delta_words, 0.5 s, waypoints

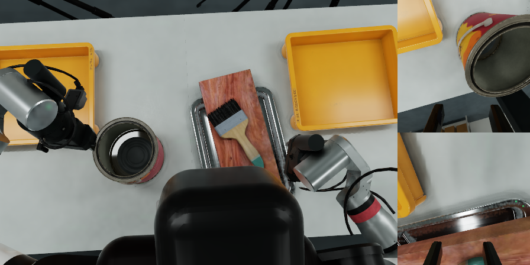R 254 1044 100, 12 99 10, -13 12 -98, 50. L -286 897 116, 21 98 -2, 97 -21 -12, 49. Camera 1147, 0 99 16, 100 0 0

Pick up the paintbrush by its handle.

R left 58 up 13 near 2 tipaway 2 cw 32 tipleft 9 L right 0 tipaway 0
